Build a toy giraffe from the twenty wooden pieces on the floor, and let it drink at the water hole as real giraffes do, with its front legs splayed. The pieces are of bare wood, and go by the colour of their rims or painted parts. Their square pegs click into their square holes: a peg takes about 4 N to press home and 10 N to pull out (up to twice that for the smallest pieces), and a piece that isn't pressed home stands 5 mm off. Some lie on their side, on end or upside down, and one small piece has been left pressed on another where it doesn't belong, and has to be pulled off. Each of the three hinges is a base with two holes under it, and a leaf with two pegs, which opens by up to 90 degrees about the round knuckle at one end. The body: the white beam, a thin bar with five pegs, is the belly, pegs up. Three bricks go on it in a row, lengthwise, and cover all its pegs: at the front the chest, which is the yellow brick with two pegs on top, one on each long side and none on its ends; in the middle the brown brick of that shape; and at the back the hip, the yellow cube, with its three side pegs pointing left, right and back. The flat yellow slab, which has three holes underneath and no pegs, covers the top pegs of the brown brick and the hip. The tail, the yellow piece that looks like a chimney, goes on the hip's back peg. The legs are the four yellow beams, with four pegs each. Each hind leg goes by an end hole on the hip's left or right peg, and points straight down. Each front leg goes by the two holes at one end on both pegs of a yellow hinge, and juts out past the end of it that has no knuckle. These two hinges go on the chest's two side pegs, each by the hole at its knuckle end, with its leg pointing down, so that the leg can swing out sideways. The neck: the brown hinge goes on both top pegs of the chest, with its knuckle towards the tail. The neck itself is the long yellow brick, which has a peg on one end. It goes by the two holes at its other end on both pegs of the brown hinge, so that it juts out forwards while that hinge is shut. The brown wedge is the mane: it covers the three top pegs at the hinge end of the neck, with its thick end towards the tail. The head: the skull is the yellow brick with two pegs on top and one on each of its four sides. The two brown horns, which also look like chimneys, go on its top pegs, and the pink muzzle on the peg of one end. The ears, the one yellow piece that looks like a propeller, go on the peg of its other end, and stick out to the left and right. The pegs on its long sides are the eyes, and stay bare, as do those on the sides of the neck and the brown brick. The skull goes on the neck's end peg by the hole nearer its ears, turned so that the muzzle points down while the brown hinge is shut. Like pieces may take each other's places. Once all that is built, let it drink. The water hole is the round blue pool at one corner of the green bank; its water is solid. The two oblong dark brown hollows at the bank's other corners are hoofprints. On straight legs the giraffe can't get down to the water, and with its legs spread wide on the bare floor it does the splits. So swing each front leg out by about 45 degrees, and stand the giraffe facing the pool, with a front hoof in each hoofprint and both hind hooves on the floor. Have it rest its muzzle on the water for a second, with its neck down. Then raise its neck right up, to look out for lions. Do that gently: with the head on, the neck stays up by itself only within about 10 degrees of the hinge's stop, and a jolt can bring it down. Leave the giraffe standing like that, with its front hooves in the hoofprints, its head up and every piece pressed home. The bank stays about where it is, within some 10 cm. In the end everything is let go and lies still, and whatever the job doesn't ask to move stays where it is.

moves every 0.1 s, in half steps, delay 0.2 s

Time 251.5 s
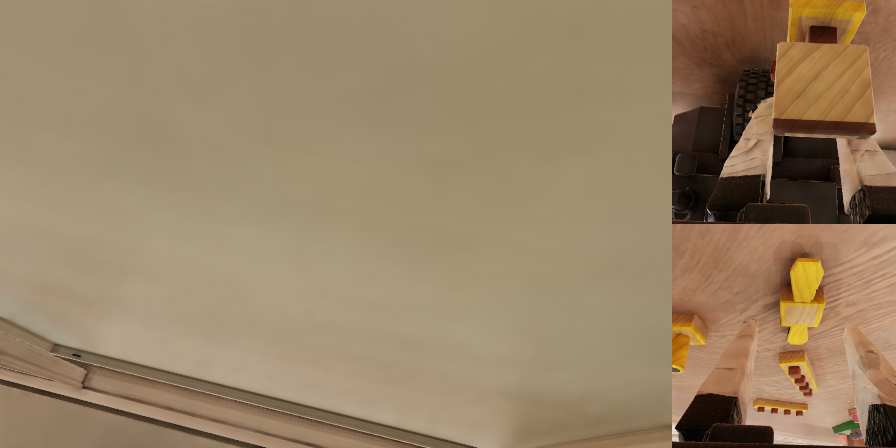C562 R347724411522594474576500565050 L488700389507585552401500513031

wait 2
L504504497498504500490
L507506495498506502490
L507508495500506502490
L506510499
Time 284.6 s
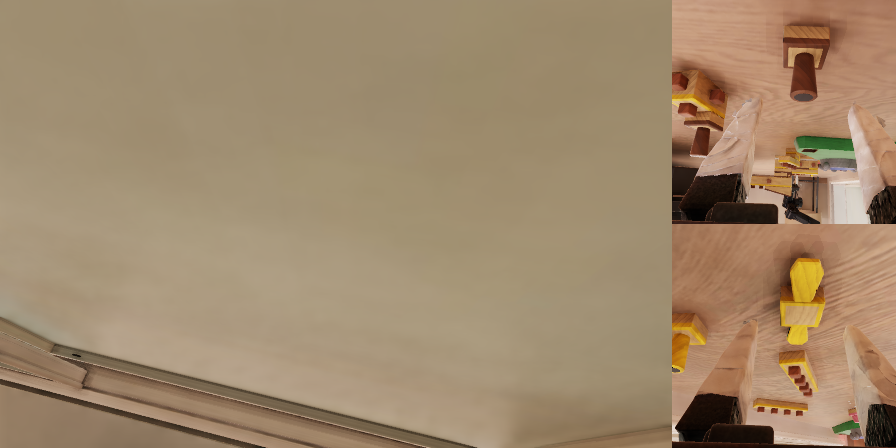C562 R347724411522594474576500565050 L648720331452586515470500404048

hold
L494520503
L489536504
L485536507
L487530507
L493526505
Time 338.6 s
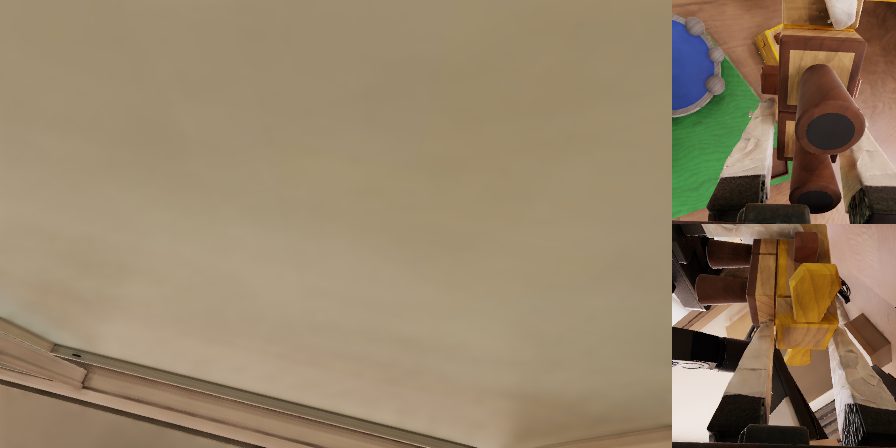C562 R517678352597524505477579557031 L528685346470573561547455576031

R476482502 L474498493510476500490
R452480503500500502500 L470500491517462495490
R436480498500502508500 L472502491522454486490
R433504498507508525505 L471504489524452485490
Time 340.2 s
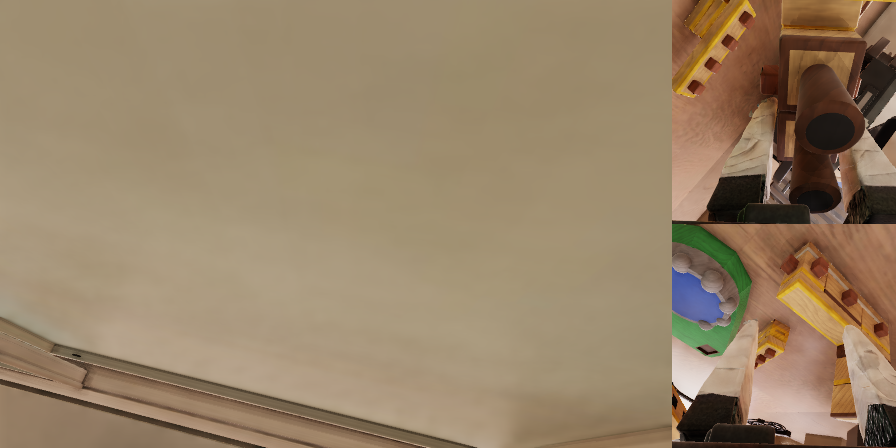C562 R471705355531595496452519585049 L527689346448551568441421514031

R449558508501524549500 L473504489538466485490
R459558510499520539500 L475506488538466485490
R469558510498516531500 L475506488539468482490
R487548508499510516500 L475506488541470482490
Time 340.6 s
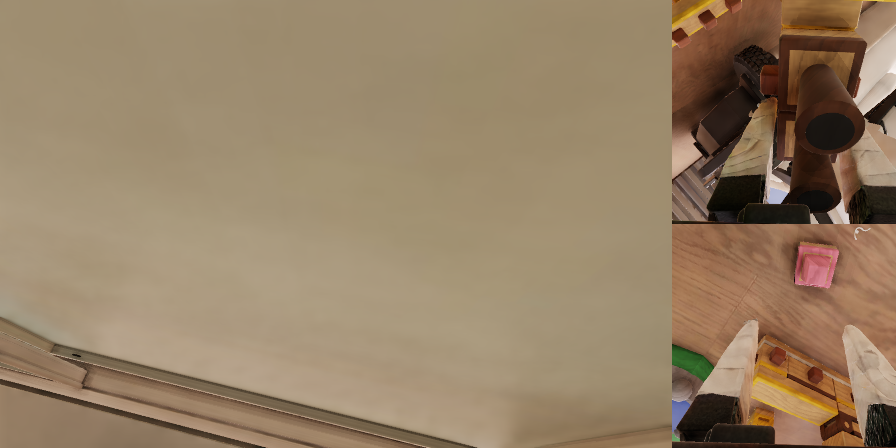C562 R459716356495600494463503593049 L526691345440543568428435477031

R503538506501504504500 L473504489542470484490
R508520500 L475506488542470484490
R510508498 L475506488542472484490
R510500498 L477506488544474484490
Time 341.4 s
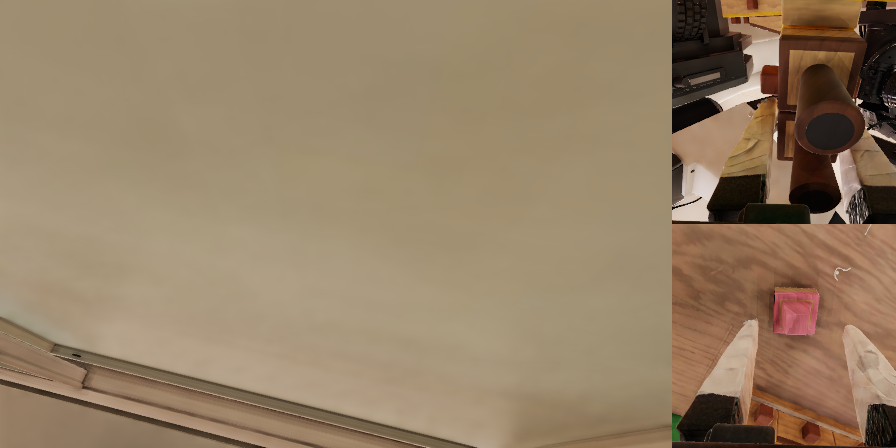C562 R455724357483598495469499595049 L523693343428524565432497427031

R506500499 L480502490526486495490
L480500490512490500490
L482498491501494506490
L482496489498496509490
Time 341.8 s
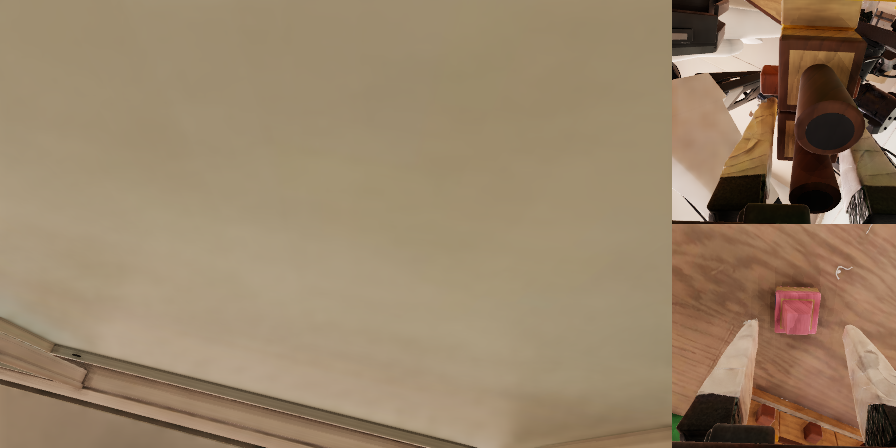C562 R455725357483598495469500595049 L523695343425518564441524423031

L482496489498496509490
L482496489496496509490
L482496489496496509490
L486496490497496507490
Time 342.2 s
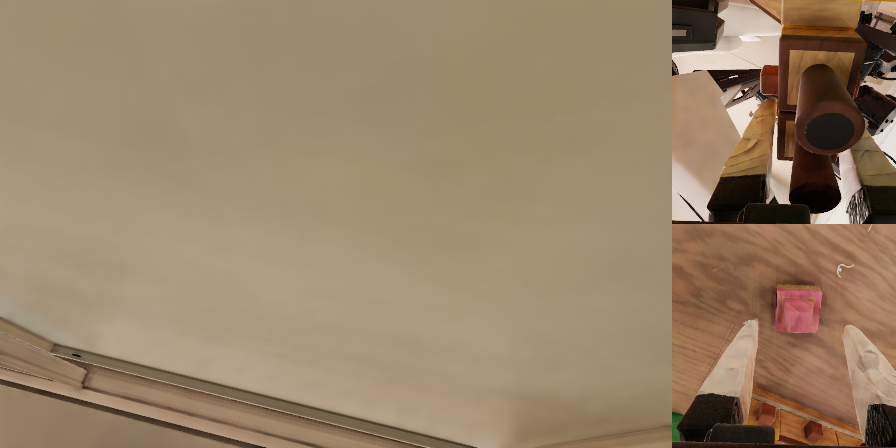C562 R456725357483598495469500595049 L523695343425517564441526423031

L491498496
L494498499
hold
R500512500
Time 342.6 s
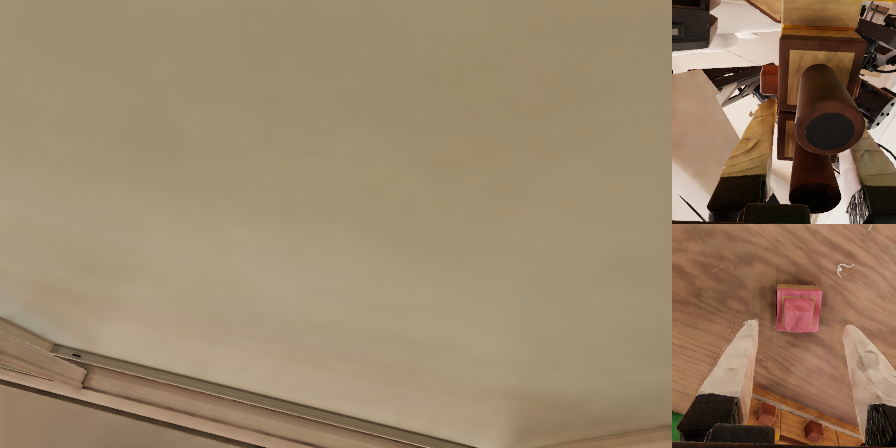C562 R456725357483598495469500595049 L521695342423516562442523422031

R500522500500502500500
R498520502
R494518503
R494518501
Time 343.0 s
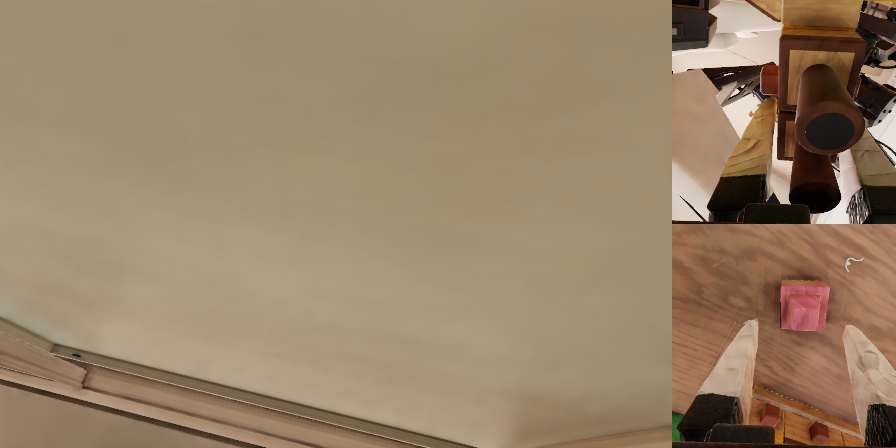C562 R457727357484599494470501595049 L521694342423515562442523422031

R494518501
R494518501
R494516503
R493516503
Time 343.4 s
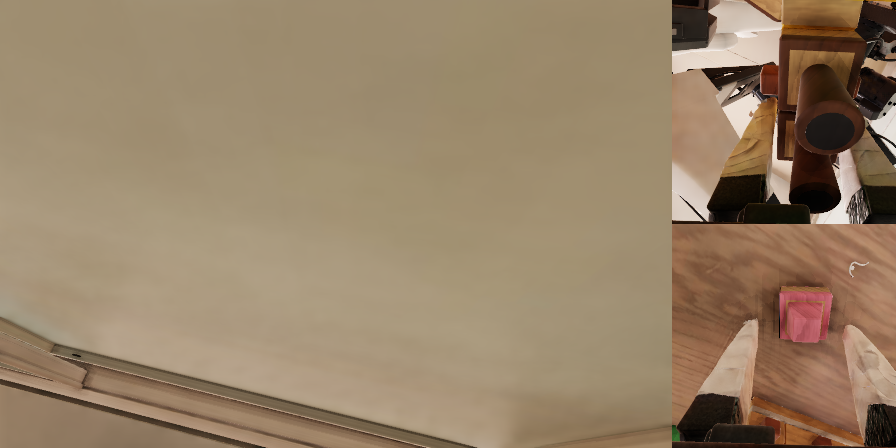C562 R457730357484599494471501596049 L521695342423515562442522422031

R494514501
R494510501500498502460
R496504501500498502460
R494502501500500502465
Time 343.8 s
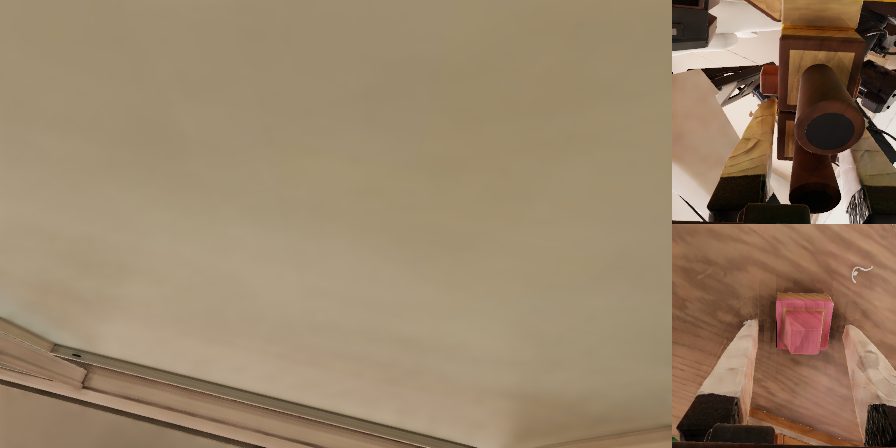C562 R456732357484599495471501596043 L521694342423515562442522422031

R494502501500500500471
R496502501500500500471
R494502501500500502471
R494502501
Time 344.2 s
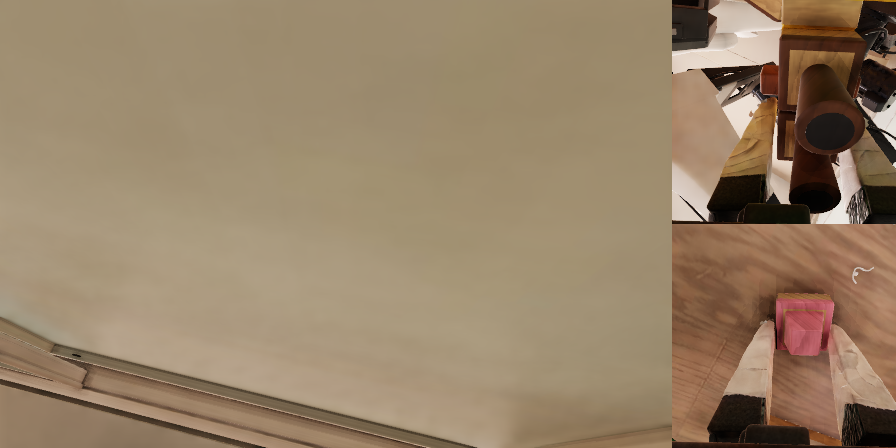C562 R456732357484599495470501595030 L521694342423515562442522422031

R494502501
R496502501
R496502501
R496502501
R496502501
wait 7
R502482498
R505464495500500498490
R519438492500496498490
R536418485499494494490
R573414476502486487490
R588418469502480487490
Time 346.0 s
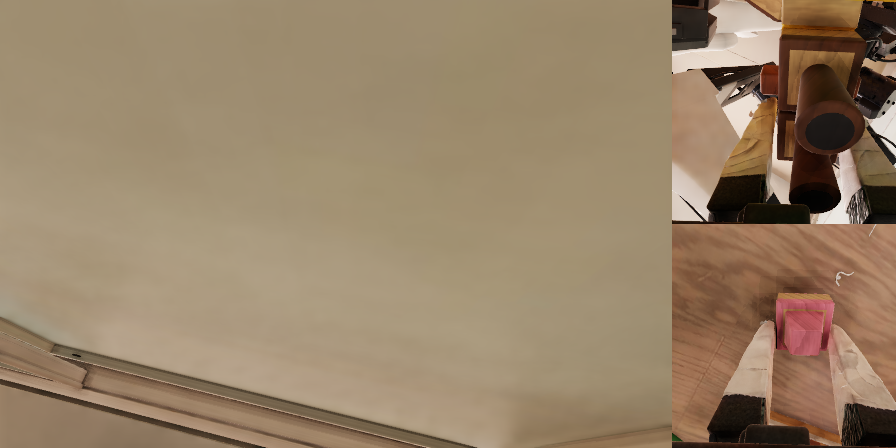C562 R456727358482598496469498595030 L521694342423515562442522422031

R601420465502478487490
R605422462501478486490
R607422462501478484490
R605422462499478486490
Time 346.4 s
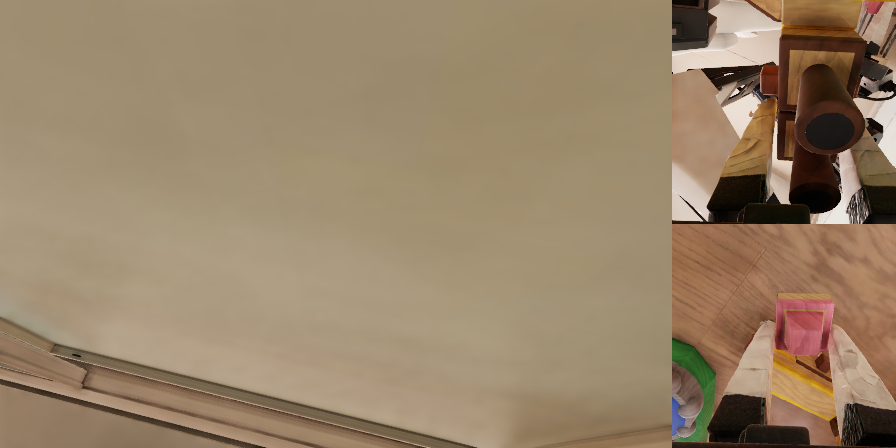C562 R471713355488599498454496589030 L521694342423515562442522422031

R604422466499478486490
R605422472501478486490
R603422472501478486490
R604422470501478486490
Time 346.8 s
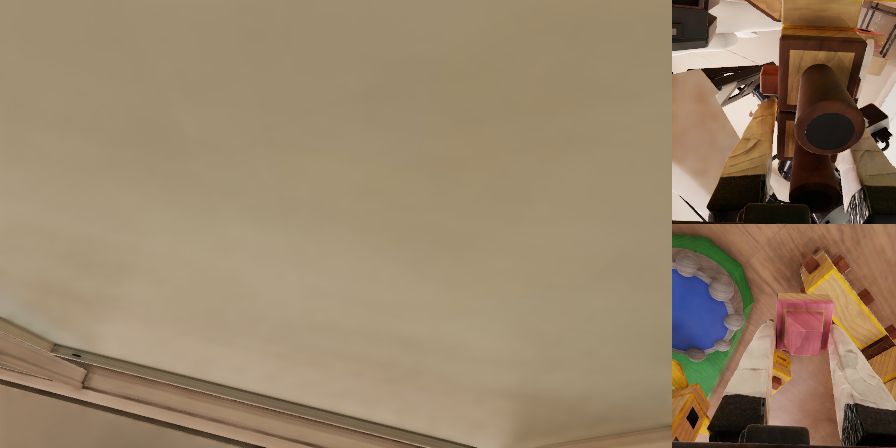C562 R489701350495600499440497580030 L521694342423515562442522422031

R603422474501476486490
R603422474499476486490
R592440481500480488490
R579458489500484488490
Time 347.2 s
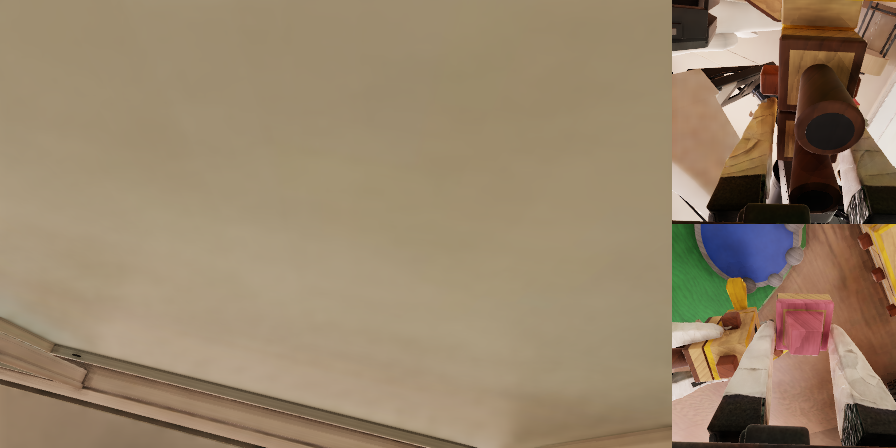C562 R506687344502600501428501569030 L521694342423515562442522422031

R549488499499490492490
R523510504
R511506502
R506496501
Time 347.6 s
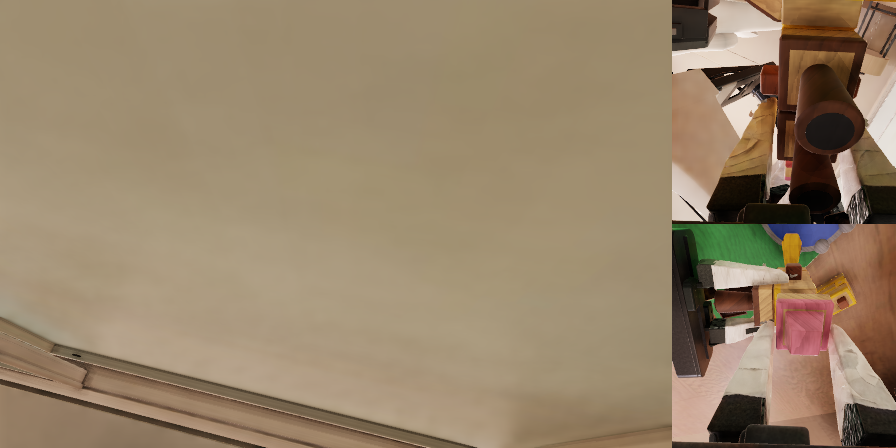C562 R518683342507600501422505562030 L521694342423515562442522422031

R508488500
R508486500
R510486500
R510486500
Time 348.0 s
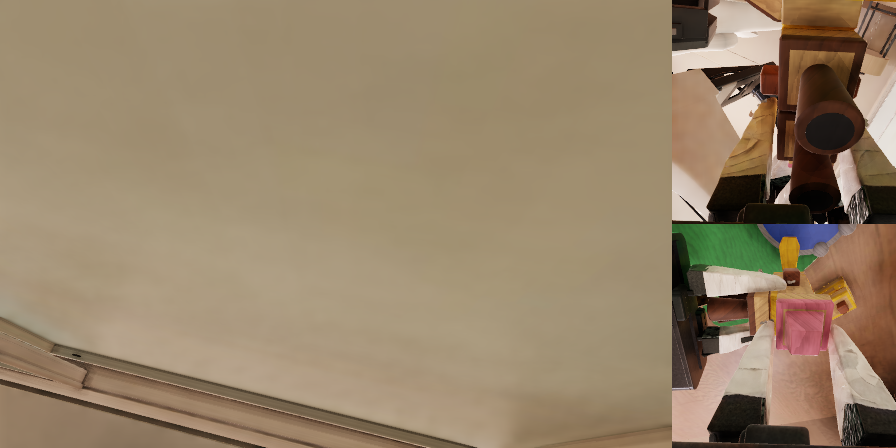C562 R518685342506600501422504562030 L521694342423515562442522422031

R506488499
R504490499
R502496500
hold
hold
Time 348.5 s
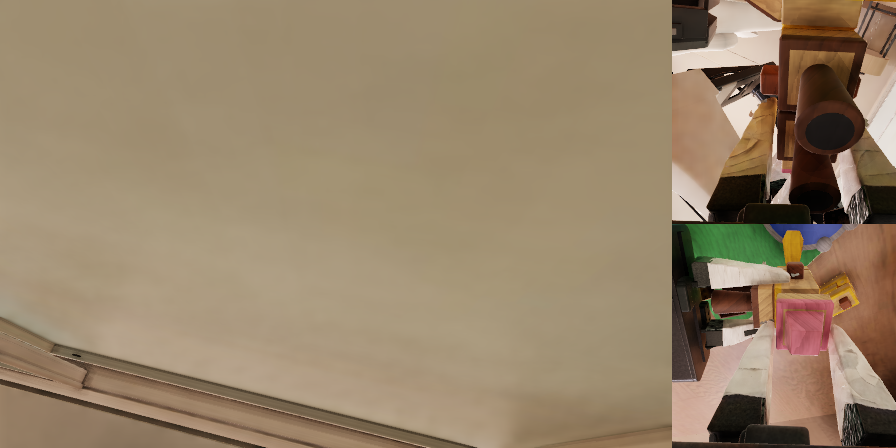C562 R518684342507600501422505562030 L521694342423515562442522422031

hold
R505500503498498502490
R509500504496496503490
R506504501
R501512504500500502490
R498512500
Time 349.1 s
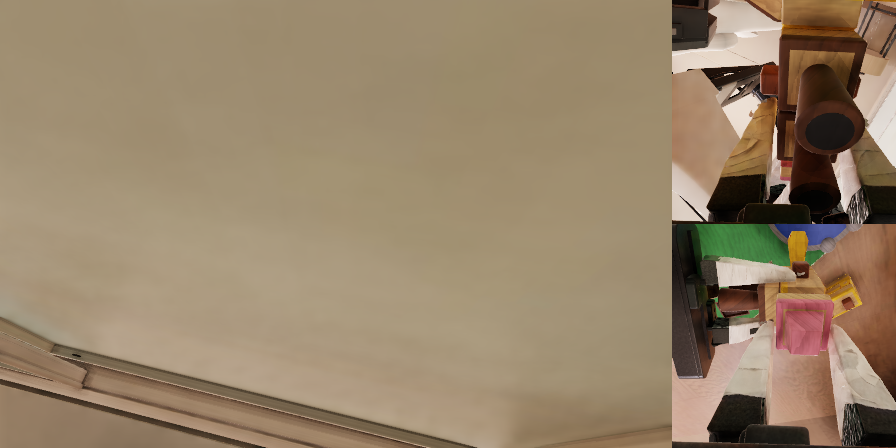C562 R519683342507600500421506561030 L521694342423515562442522422031

R500508498
R500508498
R498506498
R498506500
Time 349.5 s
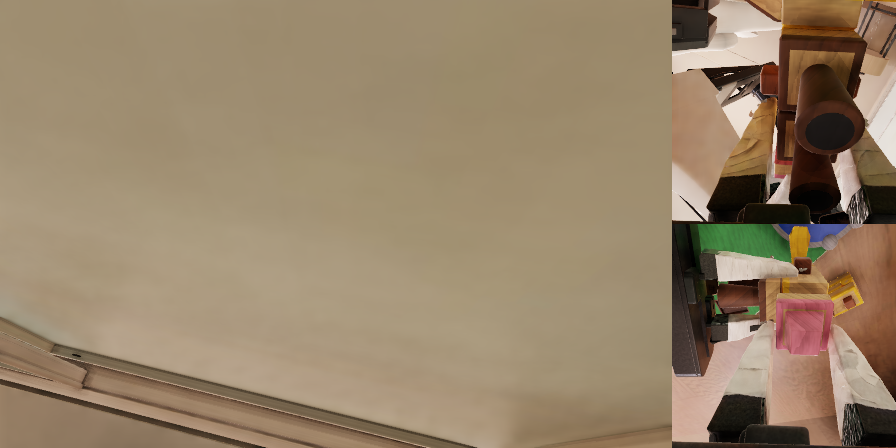C562 R520684342507600500421506561030 L521694342423515562442522422031

R498504500
R498504500
hold
hold
hold
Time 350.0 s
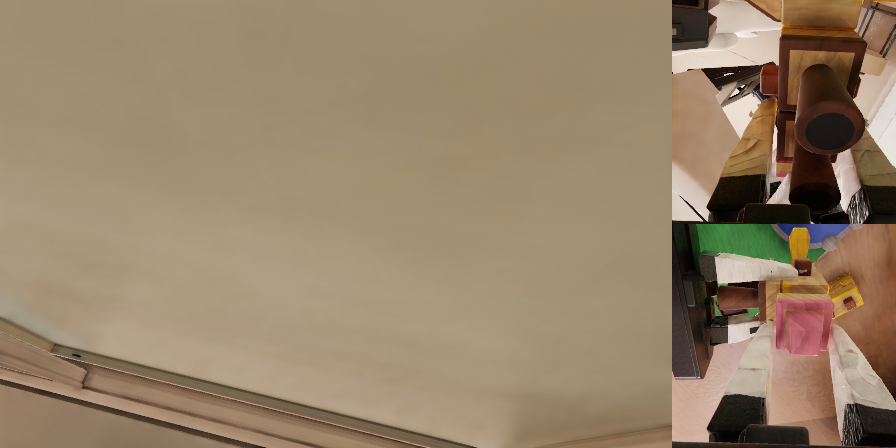C562 R520684342507600500421506561030 L521694342423515562442522422031

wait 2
R496496501
R492492501
R494496501
R498500500
hold
R500500500
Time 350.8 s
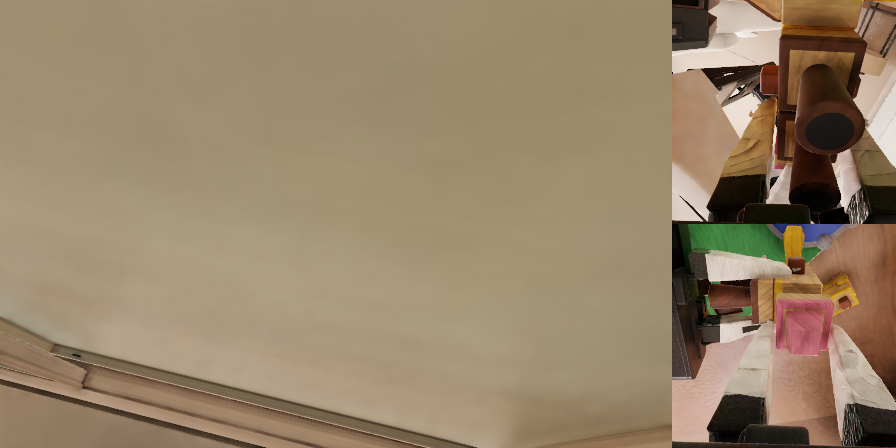C562 R519685343506600500420505560030 L521694342423515562442522422031

R500502500
hold
hold
hold
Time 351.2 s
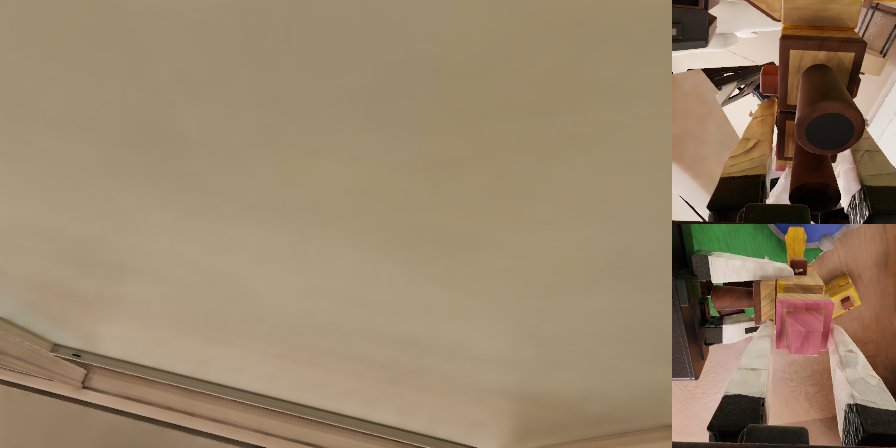C562 R520685343506600500421505561030 L521694342423515562442522422031

hold
hold
hold
hold
hold
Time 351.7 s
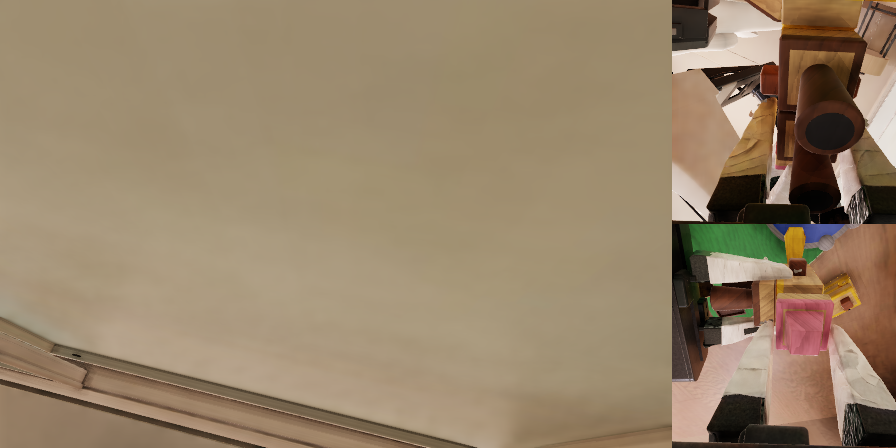C562 R519685343506600500421505561030 L521695342423515562442522422031

R500500498
R499498496
R499500496
hold
R500502498
R500502498
R502504498
R502504498
R502504500
R502504498
R502508500
R502512500
R502510502
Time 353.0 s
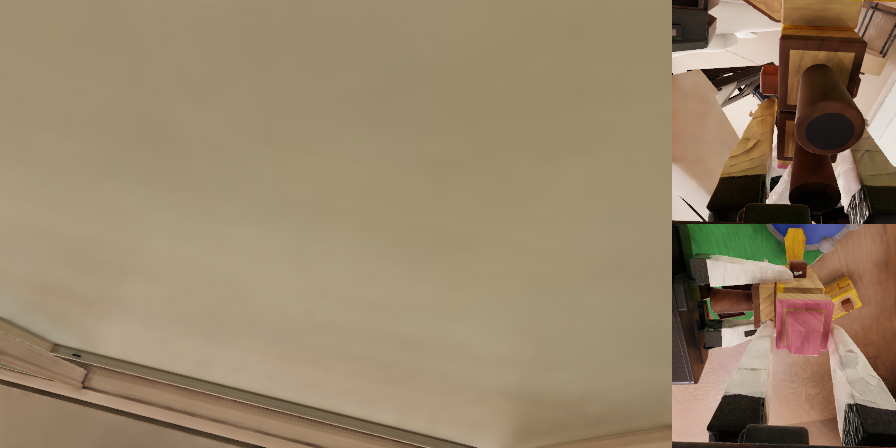C562 R519686343506600500421505561030 L521695342423515562442522422031

R500506500
hold
hold
R498508502 L496494499
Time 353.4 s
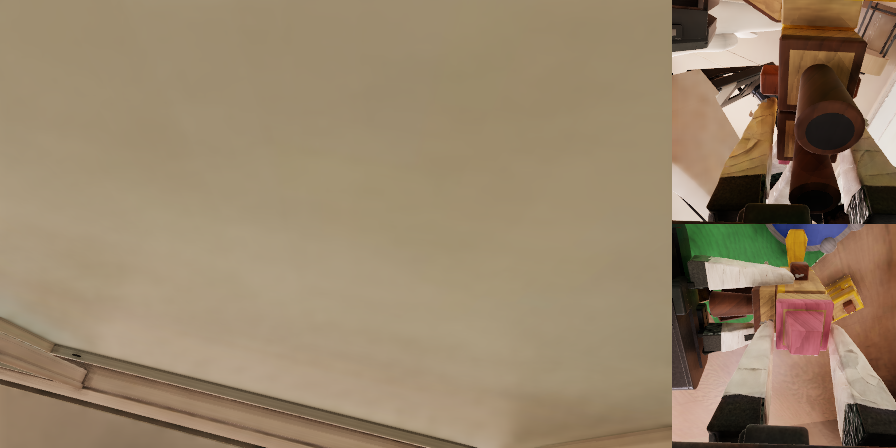C562 R520687343507600500421505561030 L521695342423515562442522422031

R499514506 L494488499503498504490
R499516506502498502490 L491486498
R498518509 L489482498503498506490
R496520513 L487478496505496507490
R496518511503498504490 L487478496505496507490
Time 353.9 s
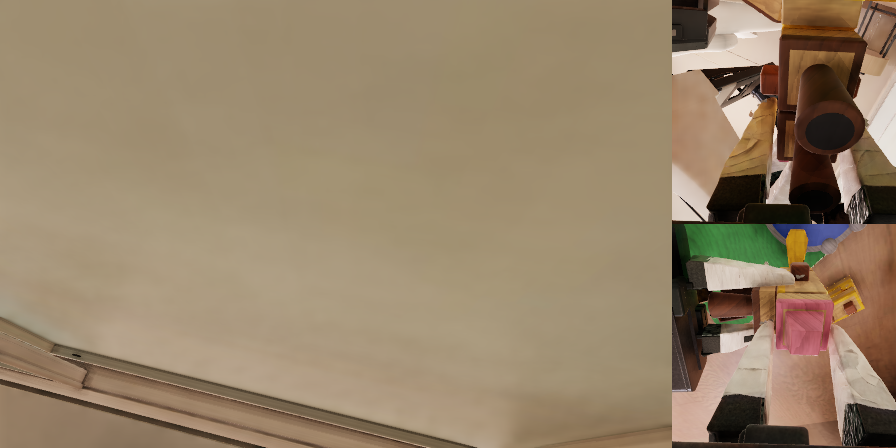C562 R520688343507600500421505561030 L521695342423515562442522422031

R494520513503498504490 L485476495505496507490
R493522516505496505490 L485474495505494507490
R495522515505498503490 L485474495505496507490
R495522515 L485474495505496507490
